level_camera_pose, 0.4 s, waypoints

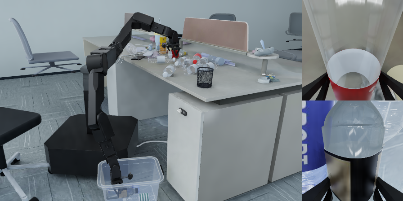R -208 1122 1372, 11 95 -28, 27 -30 -91, 55. L 191 400 2251, 9 99 14, -46 -8 89, 82. Camera 1184, 0 34 94, 100 0 0
R448780593511595472527470409055 L548600813509599514454492589082

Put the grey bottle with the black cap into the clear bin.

R450783591513595471526469409047 L547602812508599513455492589083
